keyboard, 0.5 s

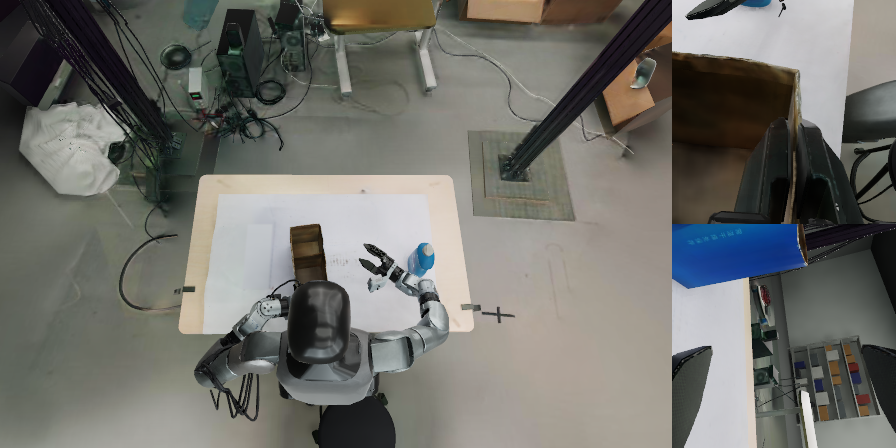R 106 1048 313, -80 8 59, 10 -96 26, 81. L -38 1039 153, 82 54 17, 18 3 -98, 3. Camera 1191, 1 93 37, 100 -2 0

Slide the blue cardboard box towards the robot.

R> a8 f20 s5 i1 q3 l3 L> d11 r1 s6 e3 x3
